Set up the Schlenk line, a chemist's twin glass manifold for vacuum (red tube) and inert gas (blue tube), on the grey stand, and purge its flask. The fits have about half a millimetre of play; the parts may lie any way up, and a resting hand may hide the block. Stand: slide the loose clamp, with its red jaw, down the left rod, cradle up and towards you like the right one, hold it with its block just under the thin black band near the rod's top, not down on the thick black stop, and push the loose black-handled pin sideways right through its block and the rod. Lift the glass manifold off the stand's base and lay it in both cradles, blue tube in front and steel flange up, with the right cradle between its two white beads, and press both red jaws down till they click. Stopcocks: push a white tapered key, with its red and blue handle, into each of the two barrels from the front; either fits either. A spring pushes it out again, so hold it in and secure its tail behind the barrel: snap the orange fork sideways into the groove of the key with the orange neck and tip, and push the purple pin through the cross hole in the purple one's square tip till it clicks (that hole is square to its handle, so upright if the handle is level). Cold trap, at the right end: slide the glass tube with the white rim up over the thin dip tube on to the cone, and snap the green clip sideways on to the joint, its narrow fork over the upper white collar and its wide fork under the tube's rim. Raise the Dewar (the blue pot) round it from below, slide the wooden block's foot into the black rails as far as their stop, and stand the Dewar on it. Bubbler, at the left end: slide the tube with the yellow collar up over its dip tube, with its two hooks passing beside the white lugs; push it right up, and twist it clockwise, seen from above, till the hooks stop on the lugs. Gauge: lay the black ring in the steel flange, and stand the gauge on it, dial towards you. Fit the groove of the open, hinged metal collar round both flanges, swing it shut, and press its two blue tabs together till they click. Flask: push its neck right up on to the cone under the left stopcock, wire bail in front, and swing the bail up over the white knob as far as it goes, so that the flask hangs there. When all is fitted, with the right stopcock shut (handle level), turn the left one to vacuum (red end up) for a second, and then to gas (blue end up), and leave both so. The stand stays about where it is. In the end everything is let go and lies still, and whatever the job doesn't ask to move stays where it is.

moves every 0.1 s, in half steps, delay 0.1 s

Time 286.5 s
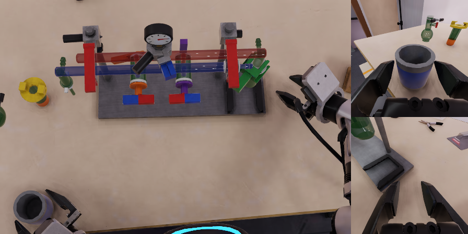C573 R554722332439554558568500573039e573688262 L433722273427516566567500574073e474703199

L496514502
L496508500
L498504500
hold
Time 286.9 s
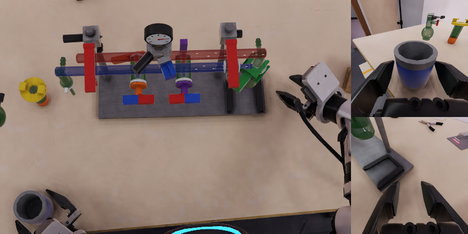C573 R554722332439553558568500573039e573688262 L433723273427516566567500574073e473704200

hold
hold
L498502502500502500500
L496502502
hold
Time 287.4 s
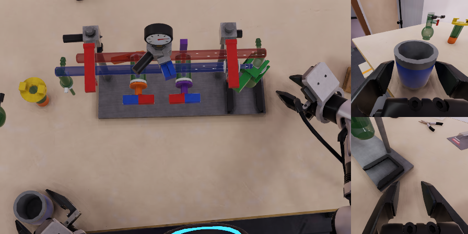C573 R554722332439553558568500573039e573688262 L433724273427516567568500574073e473704200

hold
hold
hold
L500500500500500500460
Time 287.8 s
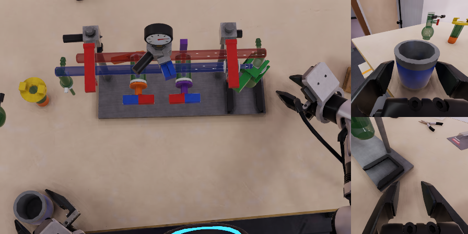C573 R554722332439553558568500573039e573688262 L433724274427516567568500573073e473704200

L500500500500500500460
L500500500500500500460
L500500500500500500460
L500500500500500500460
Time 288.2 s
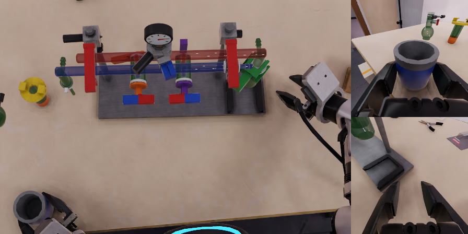C573 R554722332439553558568500573039e573688262 L433724274427516567568500573058e473704200

L500500500500500500460
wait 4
L500484500
L500468500
L502446500
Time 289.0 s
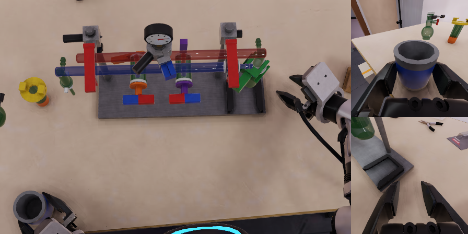C573 R554722332439553558568500573039e573688262 L433723274428516567568501573058e473704200

L502436500
L502454502
L500476502
L498494498
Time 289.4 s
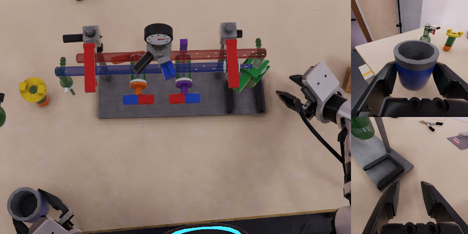C573 R554722332439554558568500573039e573688262 L433715274428516568569500573058e472703198

L498496498
L498496500
L498494500
L498496500
